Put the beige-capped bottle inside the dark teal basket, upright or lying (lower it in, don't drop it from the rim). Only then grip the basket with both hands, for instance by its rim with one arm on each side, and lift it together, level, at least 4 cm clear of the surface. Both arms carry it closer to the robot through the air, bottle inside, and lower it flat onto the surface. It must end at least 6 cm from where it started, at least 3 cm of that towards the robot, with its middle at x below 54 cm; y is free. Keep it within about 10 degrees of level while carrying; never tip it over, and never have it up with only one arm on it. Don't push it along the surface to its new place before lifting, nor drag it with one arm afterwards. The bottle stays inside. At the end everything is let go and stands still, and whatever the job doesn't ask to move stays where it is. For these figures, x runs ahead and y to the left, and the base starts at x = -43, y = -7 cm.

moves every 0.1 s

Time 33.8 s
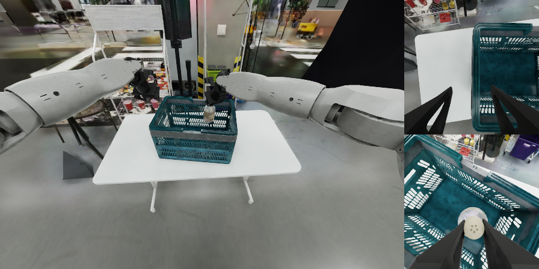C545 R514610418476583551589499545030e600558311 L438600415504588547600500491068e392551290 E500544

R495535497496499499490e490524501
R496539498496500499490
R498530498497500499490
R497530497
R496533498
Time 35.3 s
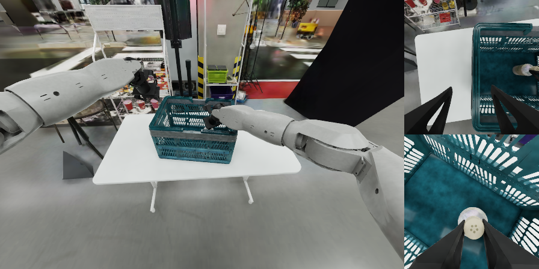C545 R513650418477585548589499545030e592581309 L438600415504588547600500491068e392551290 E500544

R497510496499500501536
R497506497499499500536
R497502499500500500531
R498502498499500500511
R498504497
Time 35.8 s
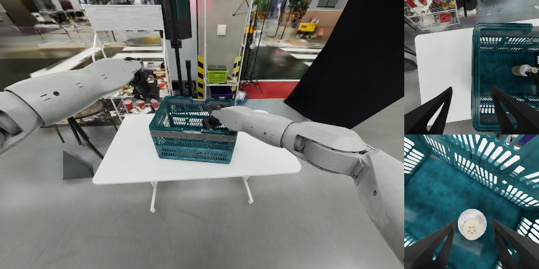C545 R513650419476584548589499545064e591582309 L438600415504588547600500491068e392551290 E500544

R498505496
R498504497
R499499498 L500501500
R500495499 L500501501
R501487500 L500502501
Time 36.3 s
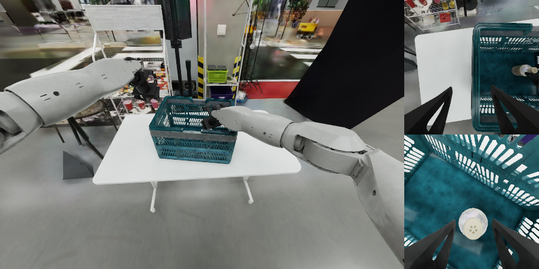C545 R512650418477585547589500545064e591582309 L438600415504588547600500491068e392551290 E500544

R501480500 L501503501
R501467502500503501500 L501504501
R505460504500506502500 L502506501
R506474503500505502500 L502505501
R505476501499505502500 L501506502
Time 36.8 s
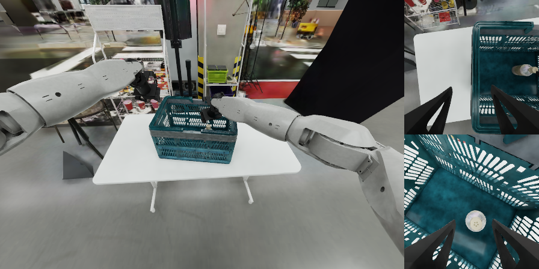C545 R511635419477584548592502540064e593577310 L438602415504588547600500491068e393551290 E500544

R504472500498506502500e507483503 L501506502
R503468499498506503500e507479503 L501506502
R509460502500507502500 L502508502
R513455502500508503500 L502508503
R518461499499508503500 L502508502500501500500e503511503
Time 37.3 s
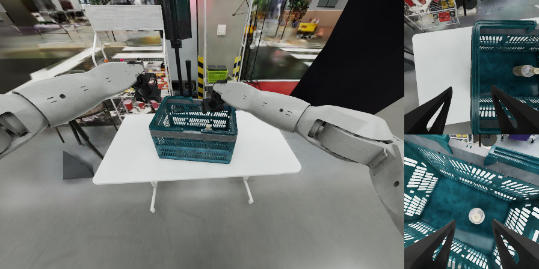C545 R513619417478585548596508528064e597571310 L439604416504588547600500491068e394553291 E500544

R514479499499505502500 L502506502e503510502
R521488496499504502500e521489496 L502510500
R529490491498506502500e529490493 L501511500
R539484490498508503500 L502508502
R530486498500506502500 L502506501
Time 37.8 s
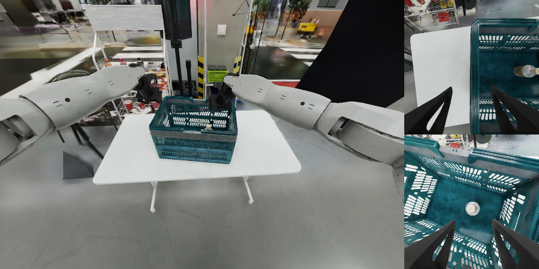C545 R523612413479586547597514520064e607568308 L440607416505588547600500490068e394555291 E500544

R532492497500506502500 L502506501
R533497492499507502500 L501506502
R532500487498506503500 L502506502
R537503490498507502500 L502506502
R535504493498506502500 L501506501
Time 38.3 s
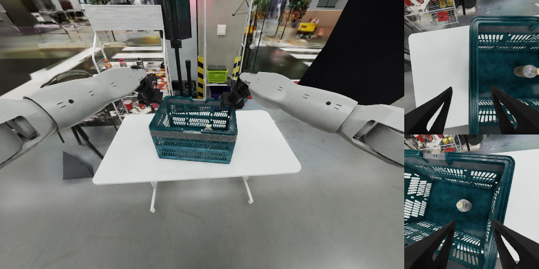C545 R537610410480585548598517509064e619567303 L440609417505588547600500490068e395556292 E500544

R528503494499505502500 L501505501
R518502495499503501500 L501504501
R514502495499503501500 L501503501
R512501496 L501503501
R511501496499502501500 L500503501
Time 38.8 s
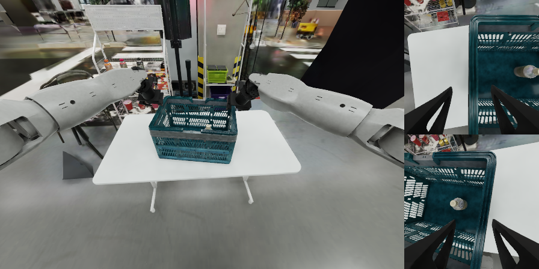C545 R544610407480586548598520505064e625567299 L440609417505588547600500490068e395556292 E500544

R513502497 L500503501
R513502497500503500500 L500503501
R510502498 L501502501
R508502498 L501502501
R508502498499502501500 L501502501
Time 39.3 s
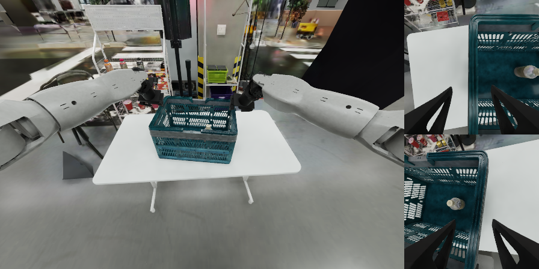C545 R547610406481585549598520502064e627568298 L441610417505588547600500490068e396557292 E500544

R507501498
R506502499
R504502499
R503502499
R503501500
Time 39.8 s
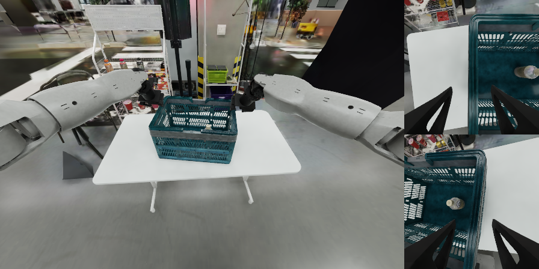C545 R548611406481586548598521501064e628568297 L441611417505588547600500490068e396557292 E500544

R504501500
R503501500
R502501500
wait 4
R500502501 L500502501
R499505501 L500505501
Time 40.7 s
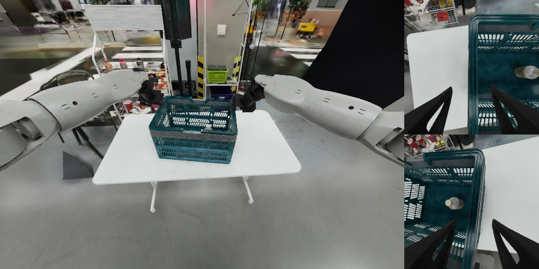C545 R549611406482586548598521501064e628568297 L441611418505588547600500490068e396557293 E500544

R498512503 L501513503
R497519505 L502519504
R497523506 L502524505499501500500
R494524504 L503524504
R493521503 L502519504
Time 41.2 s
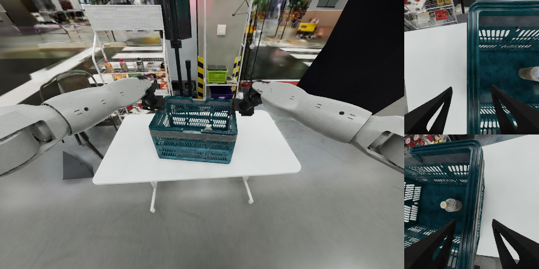C545 R549620408481586548598521500064e627571297 L441620420505588547599499489068e399561294 E500544

R495513503 L502511503
R496509503 L501508502e504510502
R496508503 L501508503e504510502
R496508503e494510501 L500512501
R495508502e494511501 L500511500
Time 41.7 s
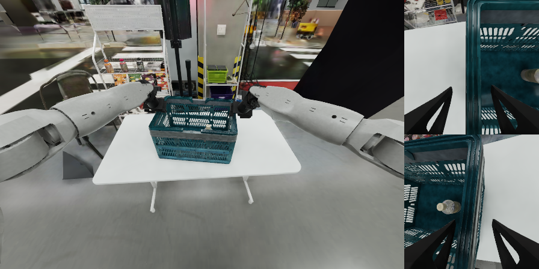C545 R549624410481585549598521500064e625574298 L441625421505588547599499490068e401564295 E500544

R495512500 L501508500
R496511500 L501506502
R496509501 L501506502
R496504501500499500460 L501505501500500501460
R496501500500499500460 L501502500499500500460
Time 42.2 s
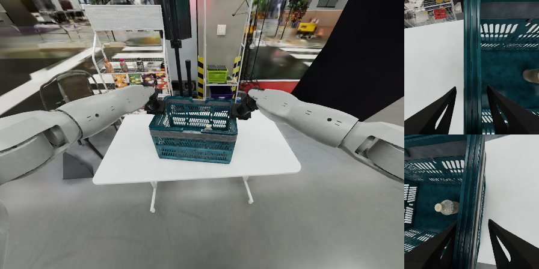C545 R547627411480585548598522500042e624576298 L442628422505588547599500489043e402565296 E500544

R497500500500499500460 L500500500500500500460
R502502500500499498468 L500499500500500500467
R501502500500499500469 L499499500500500500479
R501502499500499500469 L499499500500500500479
R501502499500499500469 L499499500500500500479
R501502500
hold
hold
hold
R501502499
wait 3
R500498499 L500496500
R501495500 L500493500
R501486500 L499485500
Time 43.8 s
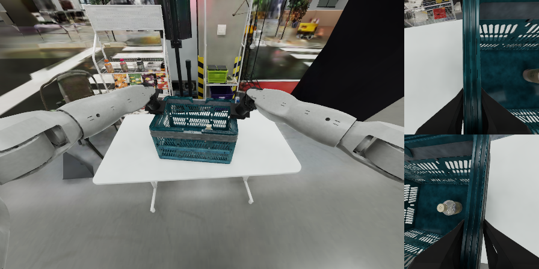C545 R547626411481585548598521500032e623576299 L443628422505589546599500489022e402565296 E500544

R501477499 L500478499
R502465500 L499464500
R501453502500499501470 L497450503
R499441503502499502471 L496439505503499499490
R499433504504499502471 L496434506504499499490
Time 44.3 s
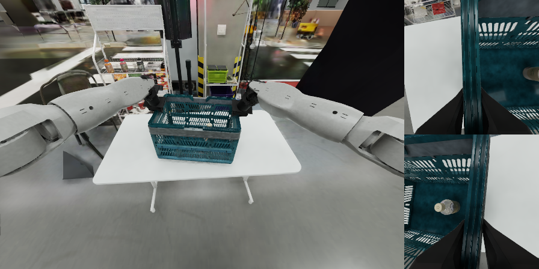C545 R548618408484588544598518499030e624573299 L444619418505591541599500488022e400560295 E500544

R500442495504500502490 L498442497505499499490
R500454486504499503490 L498451489505499500490
R501469478503499502490 L497470480503499499490
R500480474502499502490 L497483476
R499491473501499503490 L496491475e478509481
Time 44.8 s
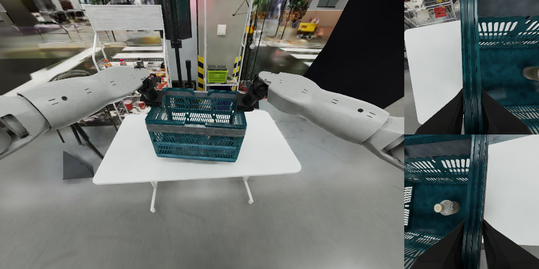C545 R550608399484587547598518499029e631571294 L446608409504590543599501488022e393553290 E500544

R499493473501498503490 L496493476e480506481
R500499480501498502490e515494488 L497506481e484508484
R500506487502498502490 L496516487
R498513495502499503490 L495521497
R496515499502499503490 L493520501
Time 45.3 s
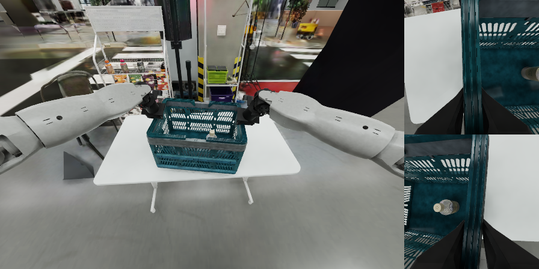C544 R549622393484587546598518500029e636576293 L445621402505590543599500489022e387561286 E500544

R496509502502499503490 L493514504
R496502504502498503490 L493508506e500511498
R496498506502498503490e500495501 L493504507e500510498
R495499505502498503490e499496501 L492505506
R495499504 L492504505
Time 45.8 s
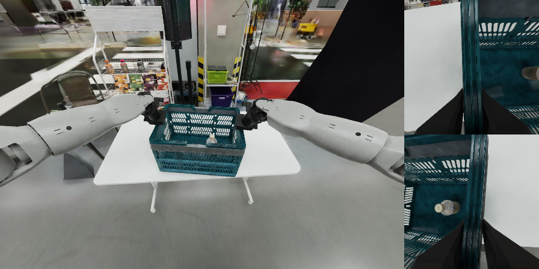C544 R550628394483587547598519500029e636578292 L445629402506590544599499490023e388566286 E500544

R494502501 L492503505
R493501500 L493502504
R493502499 L493503504
R493501499500498502536 L492501504501499501540
R493499499500498502536 L492499504501499501540
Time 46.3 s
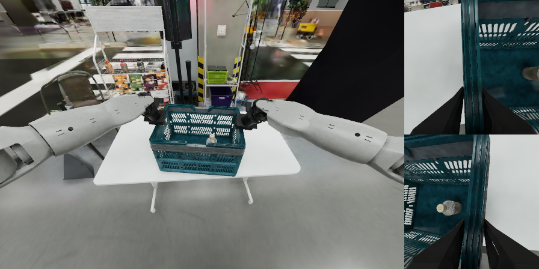C544 R549629395481586548598521502044e636579292 L444630404505589545599500489038e388567286 E500544

R494499499500499501531 L493499502501499501537
R498499500500500499510 L499500500500499500517
R498498500 L501499499
R499497500
R499497500
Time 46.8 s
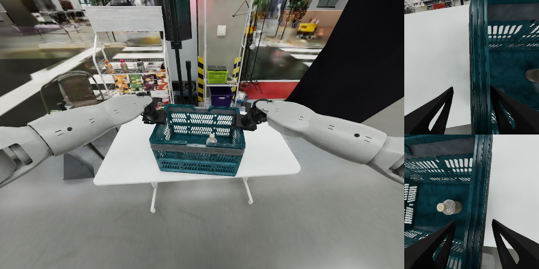C544 R549629395481586548598521503064e636579292 L442630404504589546600500491064e388567286 E500544

R499497500
R499495499 L500497499
R500493499 L500494499
R501486497 L500488498
R502481495 L499483497
